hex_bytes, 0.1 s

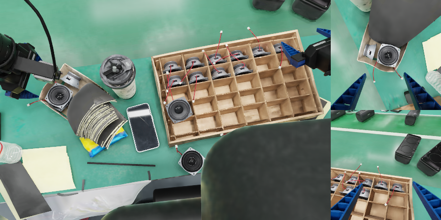R 352 647 341, -30 62 73, 93 1 38, 101. L -342 706 247, 17 99 -1, -19 2 -98, 76. Camera 873, 0 97 23, 100 0 0

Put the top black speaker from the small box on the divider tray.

8008008008008008000008178038227C87C8873415
